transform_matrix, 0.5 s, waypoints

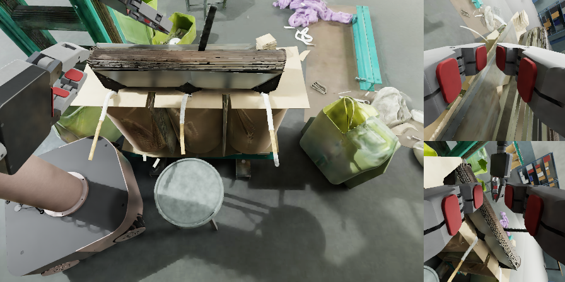R 385 -17 827, 41 84 -35, 57 6 82, 40. L 657 256 636, 71 -48 -52, 1 -73 69, 22. Camera 502 -482 1174, 16 42 -89, 90 -42 -3
right matrix: -0.710 0.573 0.408 0.385 0.535 0.064 0.842 -0.017 0.457 0.817 -0.352 0.827; gripper: 0.040
left matrix: 0.708 0.007 0.706 0.657 0.489 -0.727 -0.483 0.256 0.510 0.687 -0.517 0.636; gripper: 0.022

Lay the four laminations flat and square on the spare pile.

right matrix: -0.709 0.573 0.411 0.385 0.542 0.069 0.838 -0.017 0.451 0.817 -0.360 0.824; gripper: 0.041
left matrix: 0.711 0.009 0.704 0.676 0.490 -0.725 -0.485 0.233 0.505 0.689 -0.520 0.628; gripper: 0.024
